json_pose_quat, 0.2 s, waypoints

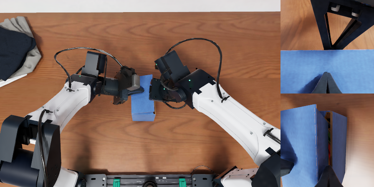R 305 -24 128, 24 34 -91, 0 -94 -35, 0. L 310 29 137, 2 -90 -43, -100 -2 -1, 0. Camera 61 32 795, 34 0 -94, 0 -100 0
{"right": {"position": [0.305, -0.024, 0.128], "rotation": [0.176, -0.977, 0.023, -0.116], "gripper": 0.000}, "left": {"position": [0.310, 0.029, 0.137], "rotation": [0.369, 0.604, -0.593, 0.383], "gripper": 0.000}}

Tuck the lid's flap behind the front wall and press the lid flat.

{"right": {"position": [0.304, -0.029, 0.132], "rotation": [0.175, -0.977, 0.018, -0.123]}, "left": {"position": [0.305, 0.028, 0.126], "rotation": [0.366, 0.612, -0.596, 0.370]}}
